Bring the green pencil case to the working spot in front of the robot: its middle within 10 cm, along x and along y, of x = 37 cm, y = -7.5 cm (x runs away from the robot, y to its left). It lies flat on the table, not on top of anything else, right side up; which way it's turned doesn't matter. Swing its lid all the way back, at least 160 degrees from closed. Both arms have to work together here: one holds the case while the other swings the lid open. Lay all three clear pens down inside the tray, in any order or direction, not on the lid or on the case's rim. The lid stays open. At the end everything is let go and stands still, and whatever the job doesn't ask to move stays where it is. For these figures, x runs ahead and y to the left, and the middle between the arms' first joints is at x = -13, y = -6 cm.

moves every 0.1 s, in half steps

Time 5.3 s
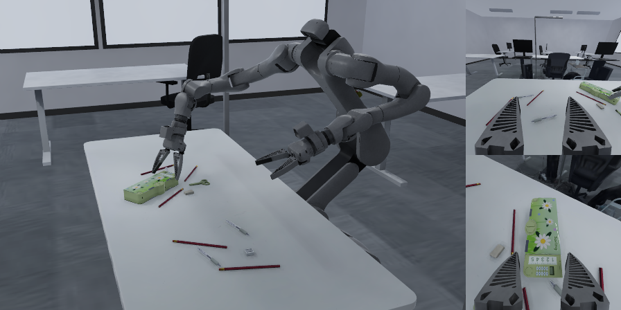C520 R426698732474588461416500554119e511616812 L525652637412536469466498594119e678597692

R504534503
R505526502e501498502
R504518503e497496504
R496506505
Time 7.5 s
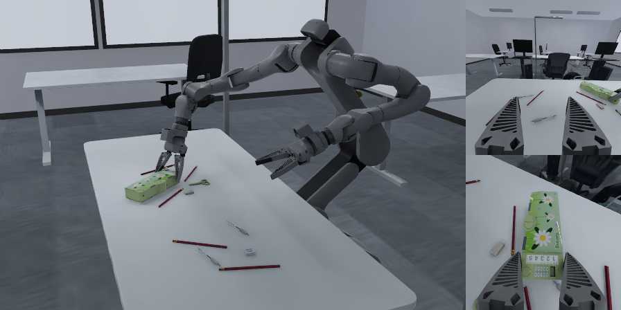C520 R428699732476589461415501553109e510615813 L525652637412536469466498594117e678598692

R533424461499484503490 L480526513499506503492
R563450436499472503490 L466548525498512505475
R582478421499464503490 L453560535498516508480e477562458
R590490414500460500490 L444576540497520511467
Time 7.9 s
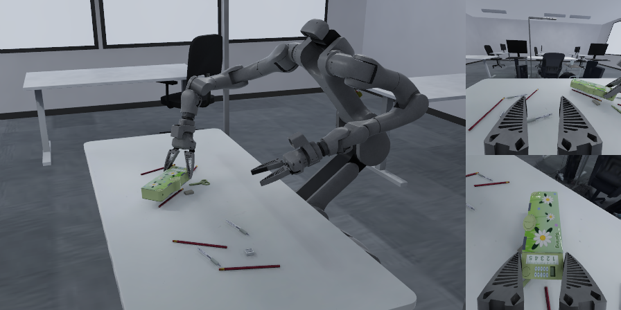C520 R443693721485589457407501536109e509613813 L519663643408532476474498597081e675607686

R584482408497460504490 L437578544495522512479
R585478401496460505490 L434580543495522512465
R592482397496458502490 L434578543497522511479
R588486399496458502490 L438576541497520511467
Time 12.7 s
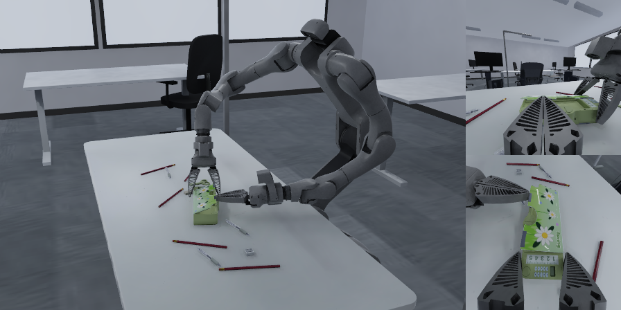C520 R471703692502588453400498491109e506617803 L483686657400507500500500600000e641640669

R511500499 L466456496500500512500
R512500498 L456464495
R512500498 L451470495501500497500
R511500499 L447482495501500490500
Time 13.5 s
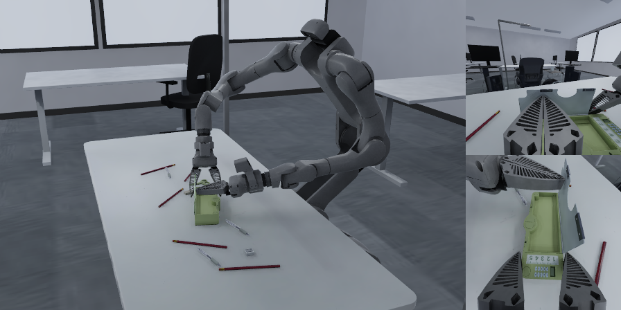C520 R473702692504588453400499490108e506617803 L464680655402521500500500600000e631644667

L453498494501500472500
L466500496499500478500
L475498496499500485500
L487498498500500491500
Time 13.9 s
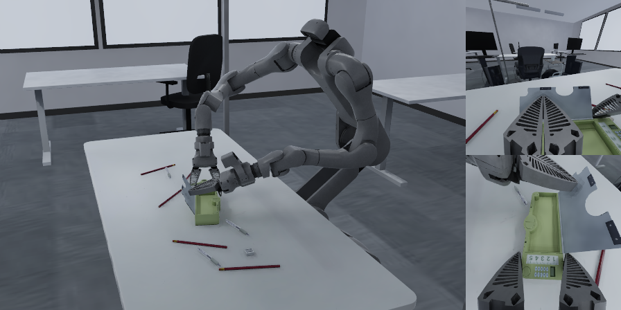C520 R473702692504588453400499490108e506617803 L459681655406535500500500600000e623646665

L495496498
L497496499
hold
hold
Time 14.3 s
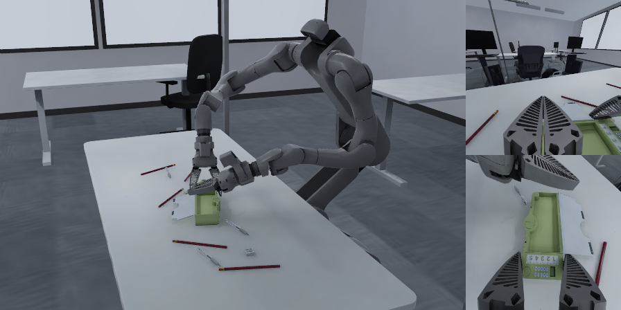C520 R473702692504588453400499490108e506617803 L458681654407536500500500600000e622647664

hold
hold
R500500500500500500514 L508482498503506494514
R500500500500500500513 L517466493507512487507
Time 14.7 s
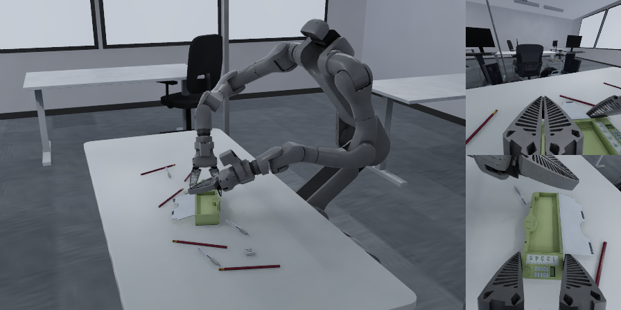C520 R473703692504588453400500490112e506616803 L459679654408539503502498600005e621646661

R500478504500500500513 L531472481511522478509
R495454507500502500505 L540490481515532469500
R482424521 L550510470516538459512
R474408532502500504500 L554520466516542455510
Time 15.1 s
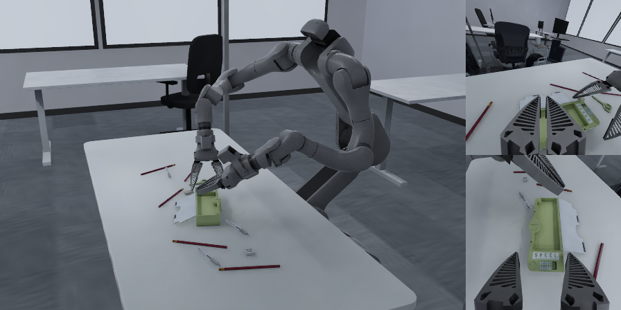C520 R475694694506588453401502490119e505613805 L469680653424557530524482595016e613639640

R445438571509498504500 L563524452510544451514
R418472600515496506500 L564520442504546452510
R399490615516496509500 L566508434487546455510
R396490614515496510500 L562494422472544461506
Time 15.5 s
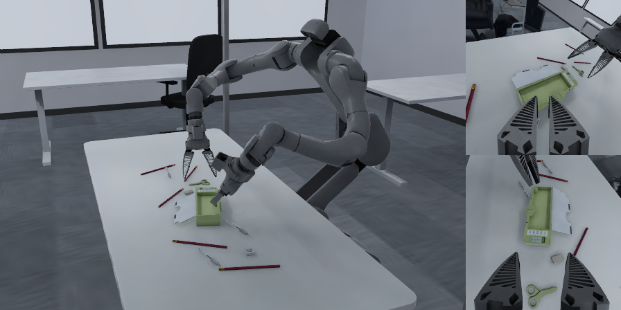C520 R464690712507592462401502485119e502604811 L485686649463578550547469583030e596615613

R398494613515496507469 L554484425460542472505
R399494615515496507469e499478514 L545482428453540480500e435360449
R400494612515496507460e497482511 L542486443448542485500e442380465
R408500614515496506473 L532482437445540491500
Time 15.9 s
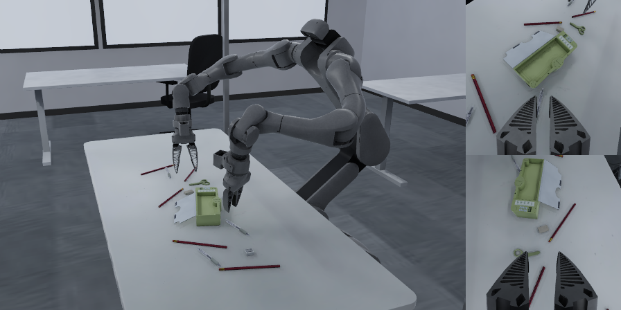C520 R449691732507596472402501482074e502600814 L497689640489594533565481574032e584593603

R408498614515494507460 L527494453448538492500
R403494615515494507477 L532512467452538492500
R411504608515496506492 L514532479470526496500e455472506
R418512595515494506500 L498552492486512499500e468496508
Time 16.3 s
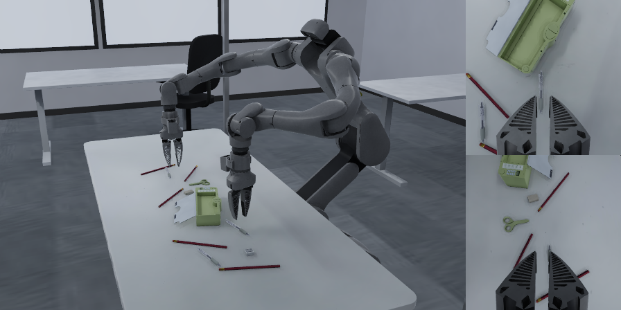C520 R434693755505598482402501478032e501598814 L505694633501600503581497559032e574585604

R445532558509494504500 L490548494494504501500
R466544525505498504500e491504480 L496542502
R485540506e493500488 L502526504
R485516493 L503510505e493486499
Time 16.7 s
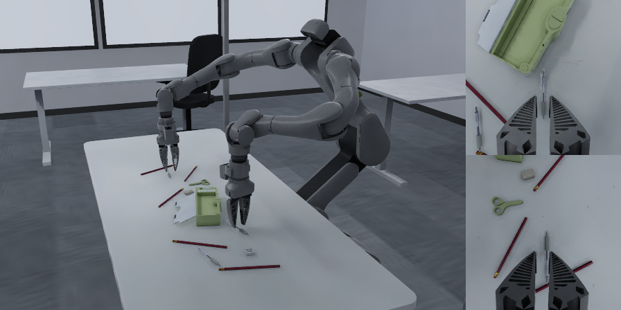C520 R428702765505599488403502477033e499599810 L505703632501600500582499558032e572587605

R483498489 L500500504e494482497
R489496492 L491492496
R494496494 L494496497
R494496494
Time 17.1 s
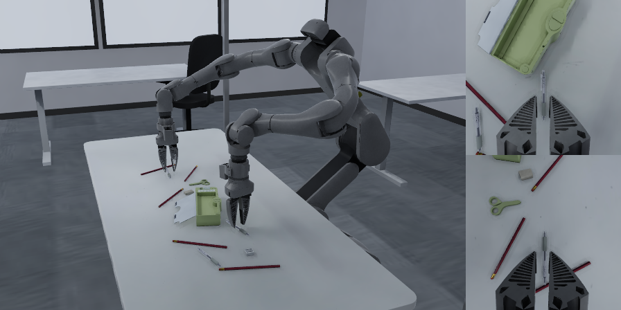C520 R427702764504599488403501477033e499599809 L504702632500600500582500558032e571586605

R493496495
R494496497
R495496496
R496498497
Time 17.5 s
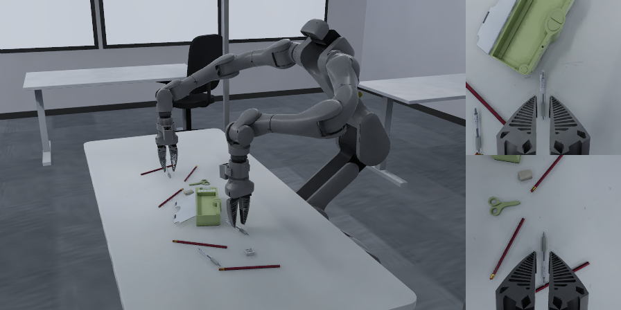C520 R426702764504599487403501476033e499599809 L504702632500600501582499558032e571586605

hold
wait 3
R497512506498498501500 L501516497
R494526515 L502532495
R501524513499498498491 L504526500500498500492
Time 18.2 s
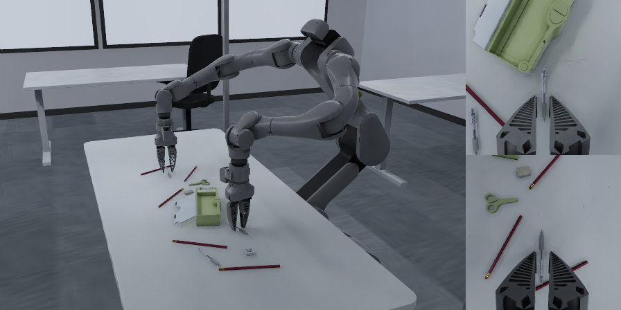C520 R425704765503599486403499475031e499599809 L504705631500600500582500558031e571587605

R505514504501498497491 L502510504500500500492
R504508500 L500502504
R507506501
R506506503
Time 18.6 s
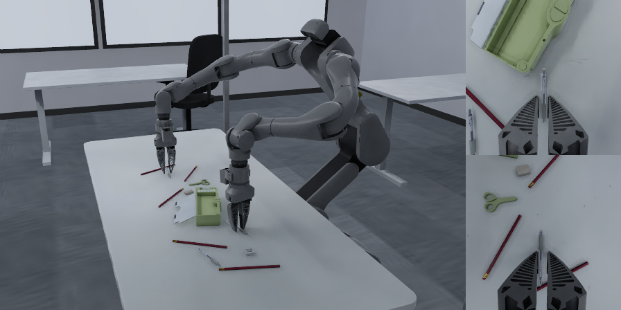C520 R424704765503599486403499475023e498600808 L504706631500600500581500558024e571588605

R507506505
R506504503502500499483 L499500503500500500483
R504502503500500500483 L500500500500500500483
R500502504500500500495 L500500500500500500494
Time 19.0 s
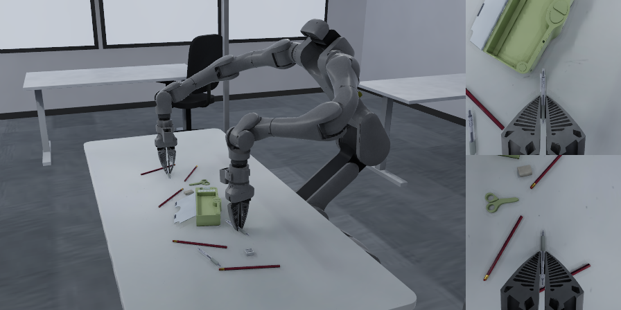C520 R425705764504599486403500474009e498600808 L504706631500600500582500558009e571588605

R499502507
R499502507
R500502504
R500502504
R500500504
R500500504
R500502504
R500502504
R500500504
R500500504
R500502504
R500502504
R500500504
R500500504
R500502504
R500502504
R500482504 L500474500
R500464504 L500448500
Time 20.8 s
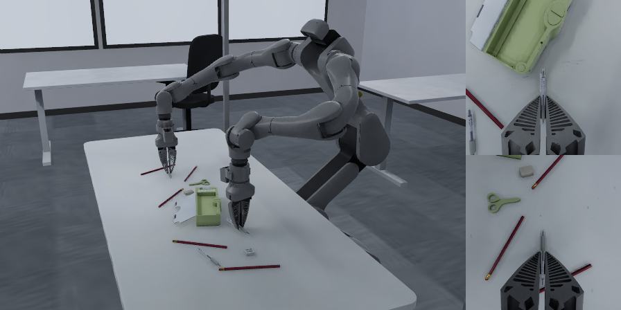C520 R427704764505599486404501474009e499599809 L505704632501600501582499558009e571586605

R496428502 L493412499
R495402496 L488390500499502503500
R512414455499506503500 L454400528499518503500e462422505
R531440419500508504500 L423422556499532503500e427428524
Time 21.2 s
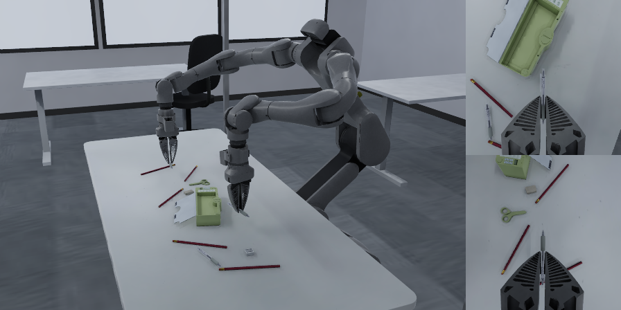C520 R430690759504599487403501476009e498594811 L502688636503600501586497552009e567576605

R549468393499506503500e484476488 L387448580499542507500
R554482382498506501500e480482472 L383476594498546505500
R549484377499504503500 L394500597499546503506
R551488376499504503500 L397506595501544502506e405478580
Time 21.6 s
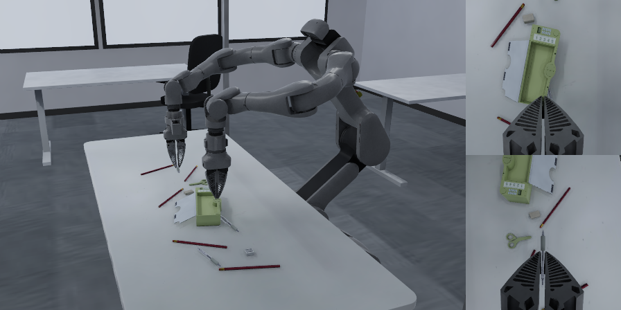C520 R439688741503599487402501480009e495592808 L484684651500600500596500528001e550571614

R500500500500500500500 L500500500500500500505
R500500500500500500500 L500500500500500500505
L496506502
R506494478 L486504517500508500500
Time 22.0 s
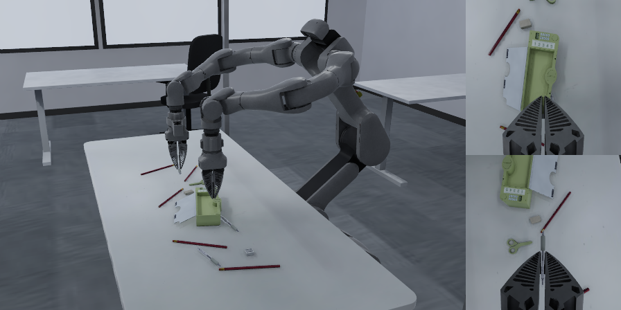C520 R441688736502599488402500481009e495592806 L481686655502600500598498521002e546569618

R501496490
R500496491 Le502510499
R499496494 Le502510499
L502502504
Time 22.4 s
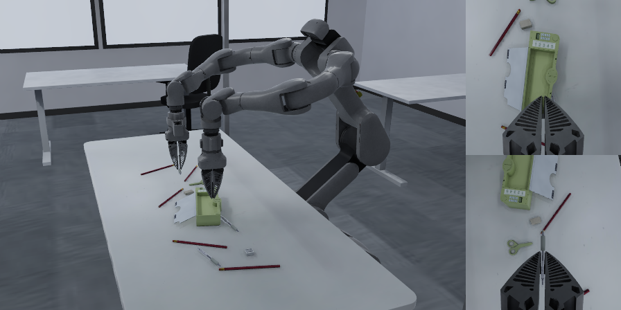C520 R441688735503599487402500481009e494592805 L480686655501600500598499521002e546570618

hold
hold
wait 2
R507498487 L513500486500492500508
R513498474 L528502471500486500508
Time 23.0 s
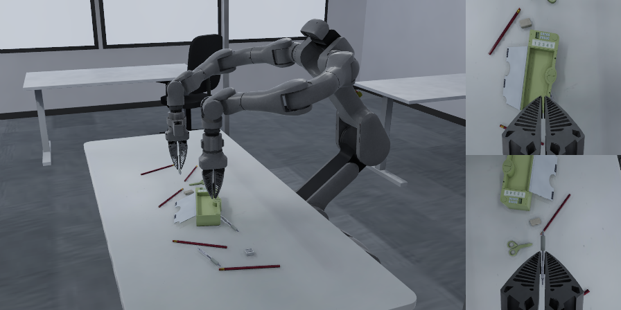C520 R442687734502599487402500481009e494592805 L481686655501600500598499522005e546570618

R523498455500502500500 L553512446500474500519
R528498443 L571520429501466502515e566496450
R530500447 L572538431500466500518e563502456
R528502455e490494474 L556544435498472501511
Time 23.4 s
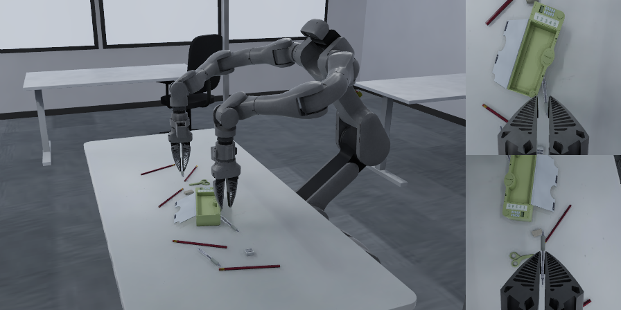C520 R446687724502599487402500482009e492593799 L493691642500600500591500542029e557572609

R520502471499502498500e490490482 L533556464498484501506
R508496482 L520566487499494498500
R502498495 L509550500
R504502498 L502532504
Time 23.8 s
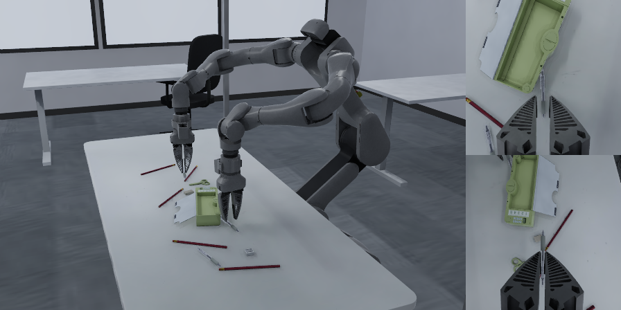C520 R448686720502599486401500483009e491592797 L497701639501600500589500547032e560577608

L499514503
L498506501
R502502504 L496500500
R502502504 L496500500
L496500500
hold
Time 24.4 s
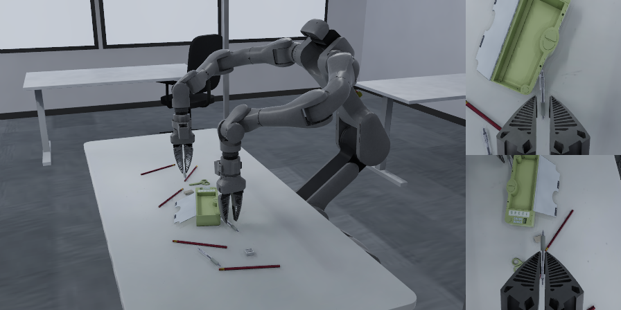C520 R449686720502599486401500483009e491592797 L497702639501600500589499546032e559578609

hold
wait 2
L499516498501498502500
L500534496501494502500
L505528497502496499492
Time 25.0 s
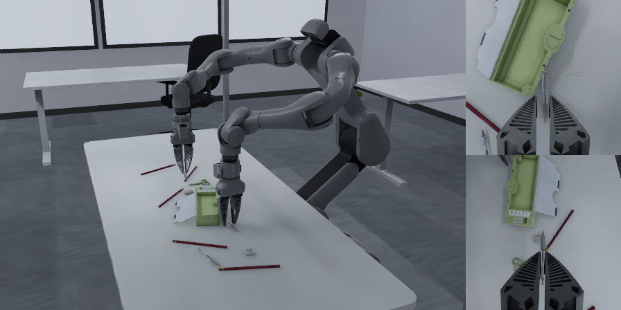C520 R449686720502599486401500483009e491592797 L496705638499600500588501548030e560580609

L507512501501498497492
L504502503
L505502502
L504500500
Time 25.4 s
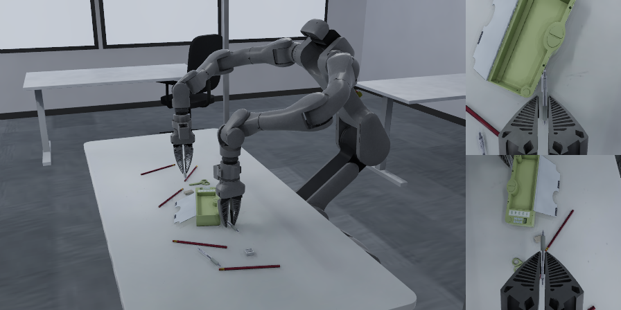C520 R449686720502599486401500483009e491592797 L496706639499600500588500548023e560581609

L504500500
L504500500500500500483
L503500501500500500483
L502500499500500500495
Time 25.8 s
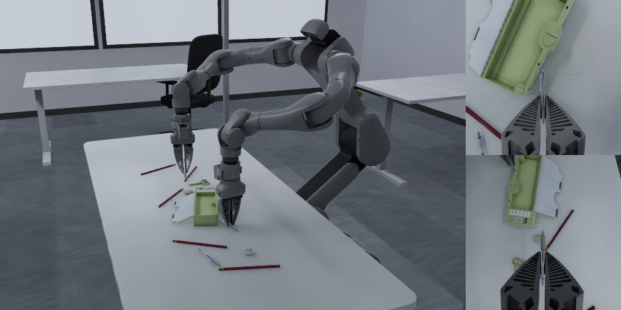C520 R449686720502599486401500483009e491592797 L496706639500600500587500548009e560581609

hold
hold
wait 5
L500476500
L500450500
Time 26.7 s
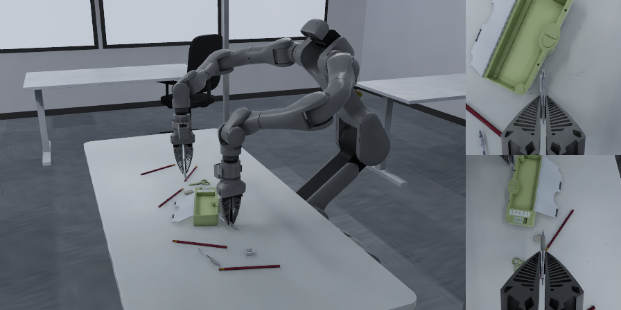C520 R449686720502599486401500483009e491592797 L496703639500600501588500548009e560579608

L495414503
L491392505500504500500
L454408532498520501500
L420432558499534503500
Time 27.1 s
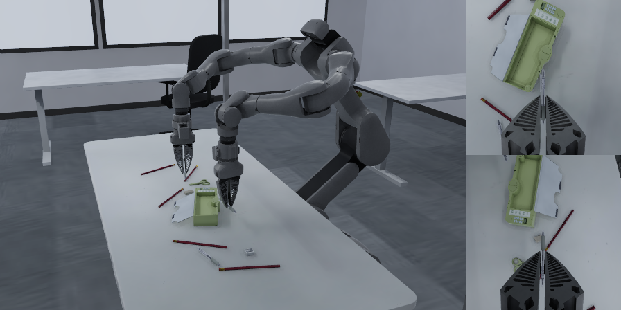C520 R449686720502599486401500483009e491592797 L492687643501600501591499541009e557569610

L397468582499544503500
L394494585499546503500e406470581
L416516576498538501500e420480578
L425516559499530503500
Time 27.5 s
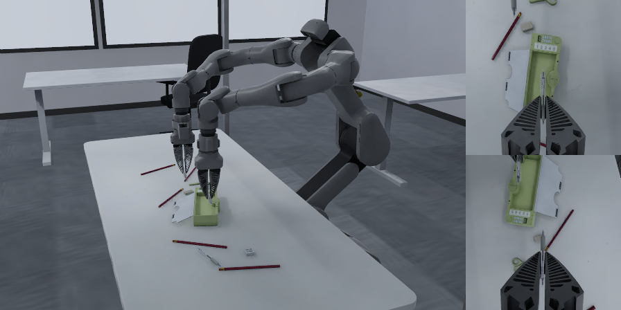C520 R449686720502599486401500483009e491592797 L475687658500600500599500515009e542565622

L455518538501520502500
L478518521500512500500
L495512507e487492518
L499506503e492488511
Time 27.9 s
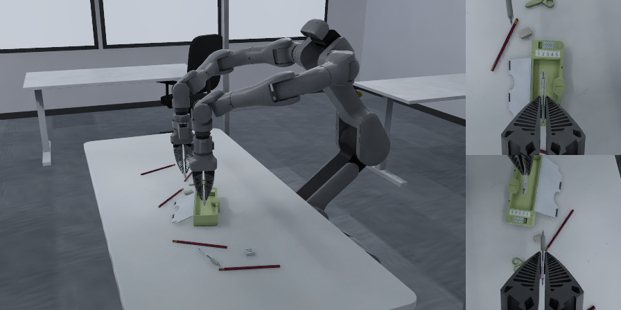C520 R449686720502599486401500483009e491592797 L472690662501600501600499508009e537566628

L491496500
L494496501
hold
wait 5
L493522499500504500500
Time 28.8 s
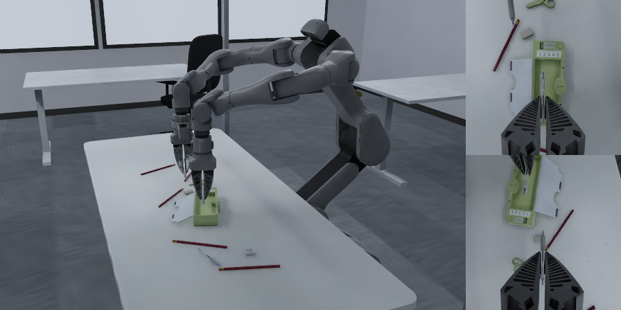C520 R449686720502599486401500483009e491592797 L470690662500600500600500507009e537565629

L484544500500508500500
L492544498500506500500
L500532500
L504516498e494498510
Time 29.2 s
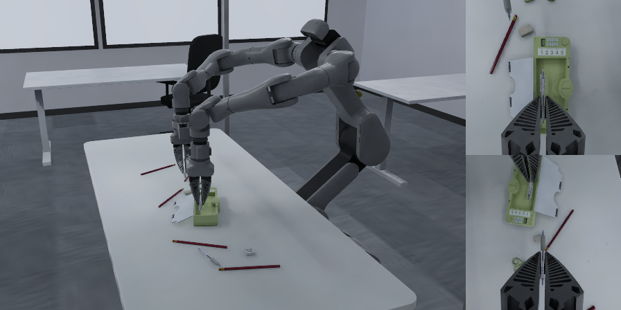C520 R449686720502599486401500483009e491592797 L469697662500600501600500504009e535568630

L503508496e493494508
L495496498498500501508
L497498499500500500508
L499500498500500500506
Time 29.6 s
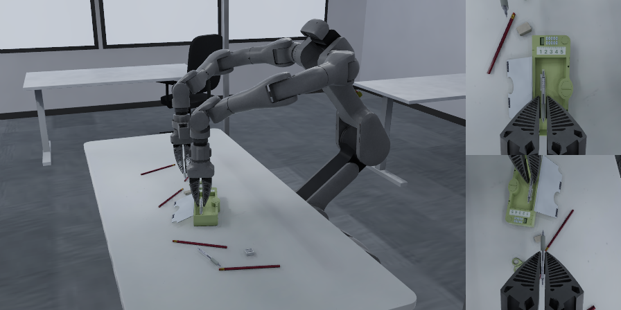C520 R449686720502599486401500483009e491592797 L469697662500600500600500504015e535568631

hold
hold
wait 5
L500476500
L500450500
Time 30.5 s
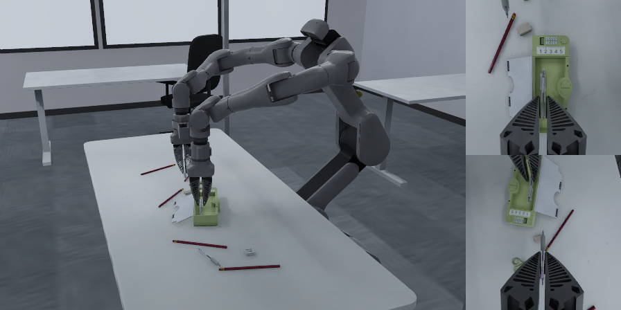C520 R449686720502599486401500483009e491592797 L469695661500600500600500504015e535566630

L503442469500494500500
L508450436500486500500
R508500482 L515478394500478500506
R517498464 L518502371500474500506e542488452
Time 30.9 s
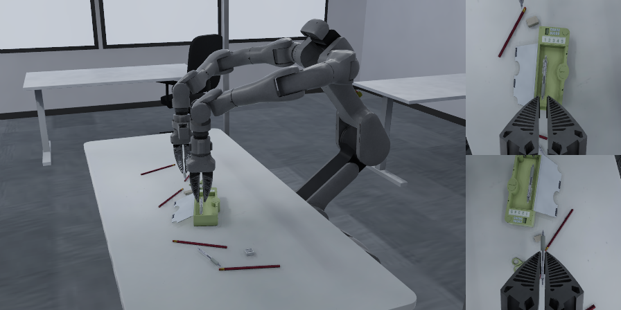C520 R449686720502599487401500484009e491592795 L471688647500600500599500514019e541561624

R535498426500502500500e489504442 L523514359500472500507e541496455
R548502401500504500500 L518510358498470501500
R558500377500504500500 L520512357500470500505
R568502367499506498500 L521514359500470500500
